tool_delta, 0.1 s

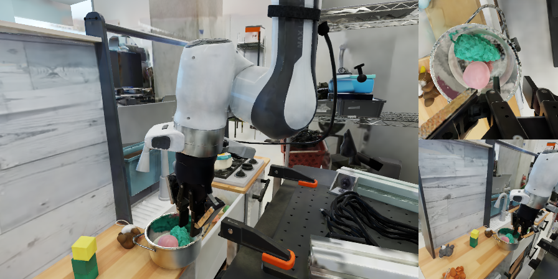R -39 286 414, -12 99 11, 71 16 -69, 31. Camera 382, 0 25 97, 100 0 0

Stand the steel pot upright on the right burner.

R504518496501502497499
